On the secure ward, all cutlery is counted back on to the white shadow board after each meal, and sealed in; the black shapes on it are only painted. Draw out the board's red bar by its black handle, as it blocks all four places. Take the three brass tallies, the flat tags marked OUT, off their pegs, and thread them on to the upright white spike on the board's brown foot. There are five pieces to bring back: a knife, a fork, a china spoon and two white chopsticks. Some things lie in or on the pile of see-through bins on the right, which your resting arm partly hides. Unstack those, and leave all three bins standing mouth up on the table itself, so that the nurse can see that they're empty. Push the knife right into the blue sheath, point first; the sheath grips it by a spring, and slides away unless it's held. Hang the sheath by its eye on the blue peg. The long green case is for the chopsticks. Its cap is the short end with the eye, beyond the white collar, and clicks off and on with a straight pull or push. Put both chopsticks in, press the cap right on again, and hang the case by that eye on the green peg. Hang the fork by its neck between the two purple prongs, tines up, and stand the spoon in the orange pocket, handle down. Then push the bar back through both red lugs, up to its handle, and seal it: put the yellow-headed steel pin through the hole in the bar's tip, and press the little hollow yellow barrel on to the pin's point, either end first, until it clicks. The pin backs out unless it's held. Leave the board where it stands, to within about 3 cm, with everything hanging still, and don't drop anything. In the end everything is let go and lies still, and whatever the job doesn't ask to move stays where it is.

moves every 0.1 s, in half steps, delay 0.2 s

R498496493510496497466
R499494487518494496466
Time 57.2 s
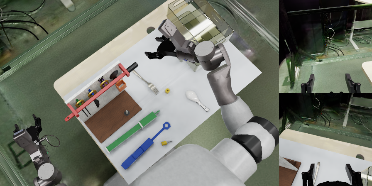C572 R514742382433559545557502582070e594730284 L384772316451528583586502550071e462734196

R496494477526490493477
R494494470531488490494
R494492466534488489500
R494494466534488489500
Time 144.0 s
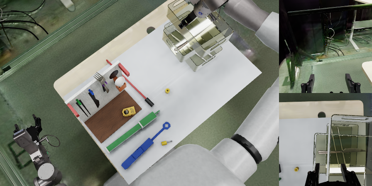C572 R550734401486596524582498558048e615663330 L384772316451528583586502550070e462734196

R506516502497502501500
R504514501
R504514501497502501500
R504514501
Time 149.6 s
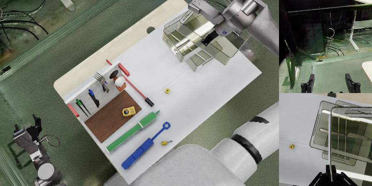C572 R569742383479596516562501578003e631665311 L384772316451528583586502550070e462734196

R546498468500476500498e519466460
R555500461500466500498
R565502462501464498498
R562500466501464498498
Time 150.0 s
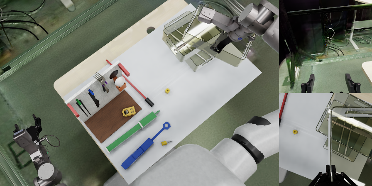C572 R578741375475596511544501590003e636661302 L384772316451528583586502550070e462734196

R559500473501464498498
R558500475501466498498
R555498478501466498498
R555498480501464498498e501468485
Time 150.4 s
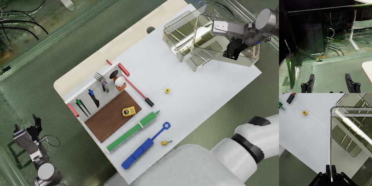C572 R588742368473596504517501598003e638657295 L384772316451528583586502550070e462734196

R554498482503464499498e499464491
R558500477501464498498
R558502477501464498498
R555500480501464498498
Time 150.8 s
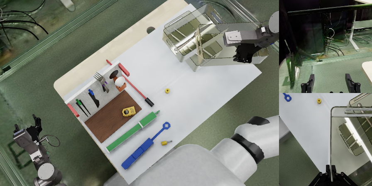C572 R598742363473596497489500599003e638652292 L384772316451528583586502550070e462734196

R553506479501464498498e494470504
R552510481501466498498e490464509
R556524476499466497498
R555536478499464497498
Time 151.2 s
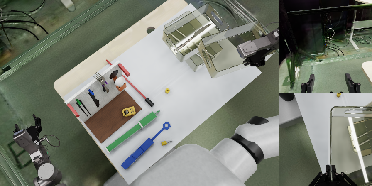C572 R608743358474596490462500593003e638649292 L384772316451528583586502550070e462734196

R538556484500474500498
R522568491500484500498e489498536
R514560490498490499498e488498538
R512564490
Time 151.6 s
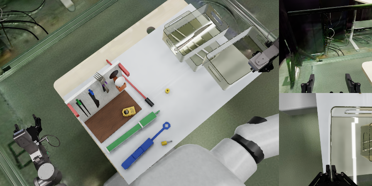C572 R615753356477596486445499584003e636649296 L384772316451528583586502550070e462734196

R508570496
R501562498
R501562498
R502564501
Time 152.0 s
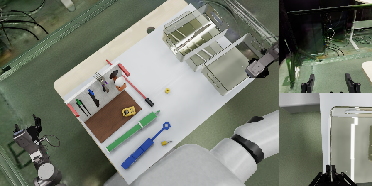C572 R616766355478596484443500582003e634651303 L384772316451528583586502550070e462734196

R503560499
R503534499
R503528499
R502528501
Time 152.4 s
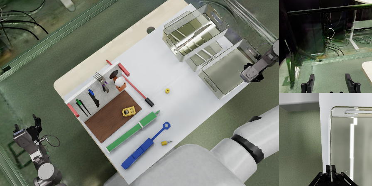C572 R616776354478596484443501582003e632655309 L384772316451528583586502550070e462734196

R502530501
R502524501
R502520501
R502516501
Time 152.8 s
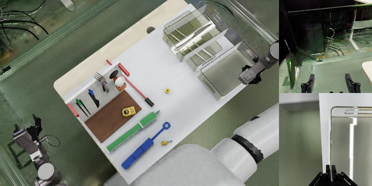C572 R616782355478596484443500582003e630658312 L384772316451528583586502550070e462734196

R502510501
R502508501
R502510501
R502514501
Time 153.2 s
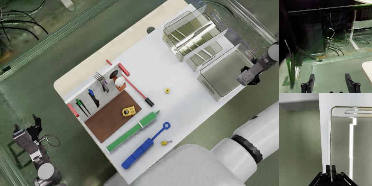C572 R616784355478596484443501582003e629659314 L384772316451528583586502550070e462734196

R502512501
R502506501
hold
hold
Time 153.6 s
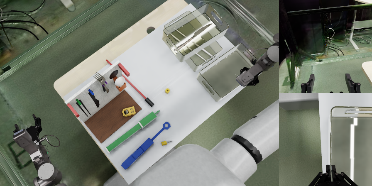C572 R616786355478596484443500582003e629660315 L384772316451528583586502550070e462734196

hold
R500500500500500500526
R500500500500500500526
R500500500500500500520
R500500500500500500505
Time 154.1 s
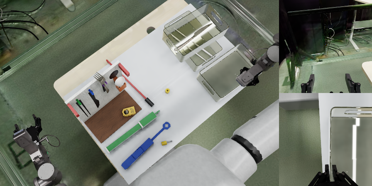C572 R616786355478596484443500582024e629660315 L384772316451528583586502550070e462734196

hold
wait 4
R500476500
R500452500
R481432523505500498500
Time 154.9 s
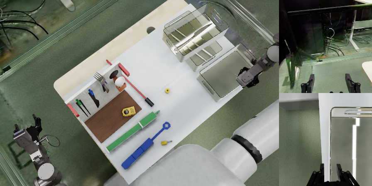C572 R617785354479596483443502582028e630659314 L384772316451528583586502550070e462734196

R459426540508498496500
R440440552510496497500
R439460554508498495500
R441470550508496495500
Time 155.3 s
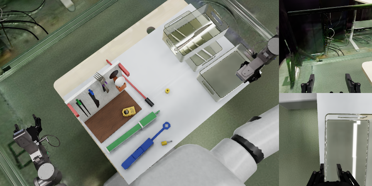C572 R612773359482597486443501582028e632656310 L384772316451528583586502550070e462734196

R441472550508496495500
R442470551509498493500
R442470553511498493500
R444468554513500494500
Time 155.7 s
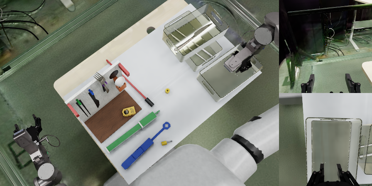C572 R602767369489599491442501581028e631657311 L384772316451528583586502550070e462734196

R447466555514502492500
R459474540510502495500
R465478532508502496500
R473478533509502493500
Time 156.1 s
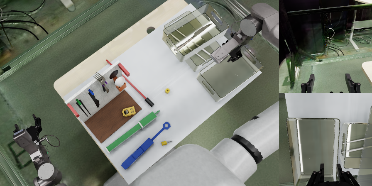C572 R593762379494600499443498582028e629660314 L384772316451528583586502550070e462734196

R458470544514502490500
R451464550516504487500
R455470541512502492500
R457472535508500490500
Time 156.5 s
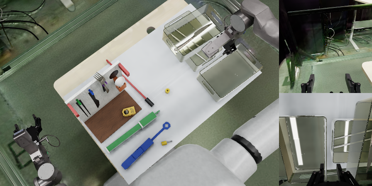C572 R588757386503600506445496584028e627662318 L384772316451528583586502550070e462734196

R464472534508502484500
R467478524507500492500
R471486519505500491500
R475488521504502484500
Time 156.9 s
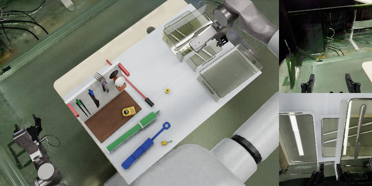C572 R581753392511599511445497584028e622666324 L384772316451528583586502550070e462734196

R470492517503500493500
R481504512503500497500
R495514509
R494518504
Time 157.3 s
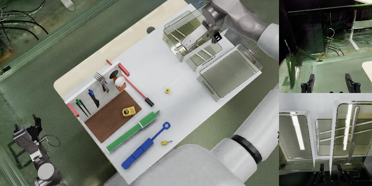C572 R578752395519597513446499584028e618668327 L384772316451528583586502550070e462734196

R499516502501500498500
R497514503
R497514503500500496500
R497514503
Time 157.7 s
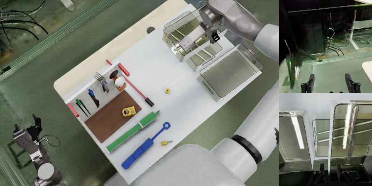C572 R577755395519597514446499584028e617669329 L384772316451528583586502550070e462734196

R497514501
R499508502
hold
hold
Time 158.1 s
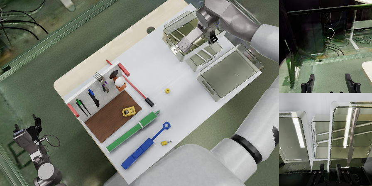C572 R576757396521597514446500584028e615670330 L384772316451528583586502550070e462734196

hold
R502506501
R502510501501502498500
R503512499
R502512501
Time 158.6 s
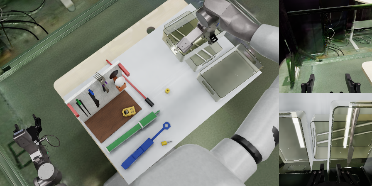C572 R577758396522597514446500584028e615670330 L384772316451528583586502550070e462734196

R504514501501502498500
R503512499
R501512498
R502512501
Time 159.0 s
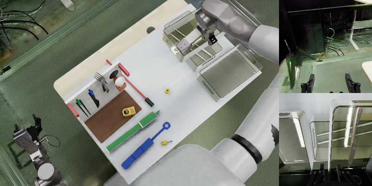C572 R577761396523596514447500585028e614671331 L384772316451528583586502550070e462734196

R500512500
R500514500
R501514498
R501512498
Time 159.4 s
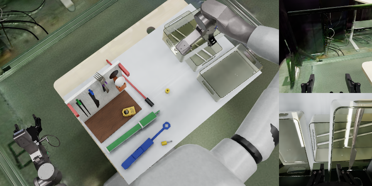C572 R577763396523596514447500585028e613671331 L384772316451528583586502550070e462734196

R501512498
R498514499
R501512498e496492505
R501506498e496490505
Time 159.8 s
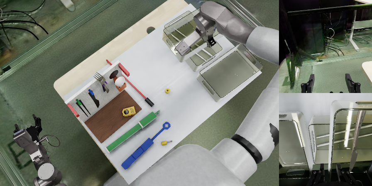C572 R577765396523596514447500585028e613672331 L384772316451528583586502550070e462734196

R500496504
R496496505
hold
hold
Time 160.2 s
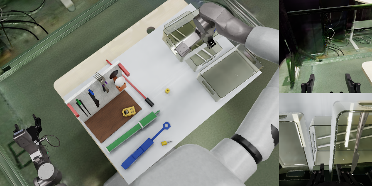C572 R577766396523596514447501585028e612671332 L384772316451528583586502550070e462734196

hold
R499498502502500501472
R500498500502500501472
R501498498500500500483
hold
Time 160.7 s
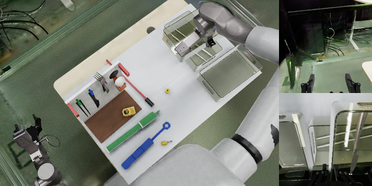C572 R577766396523596515447500585003e612671332 L384772316451528583586502550070e462734196

hold
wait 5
R497482501500494500498
R493462502500488500498
R480466508502476501498
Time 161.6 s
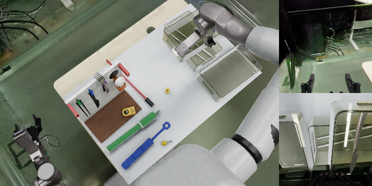C572 R577766395523596514446501584003e613671332 L384772316451528583586502550070e462734196

R470480512503466503498
R469492508501462503498
R472494507502462501498
R470496506502460501498
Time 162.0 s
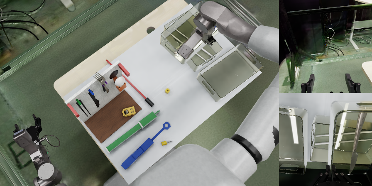C572 R574762396520596518429501570003e614669331 L384772316451528583586502550070e462734196

R470496506501460503498
R469496508501462503498
R469496508501462503498
R464496506501460503498
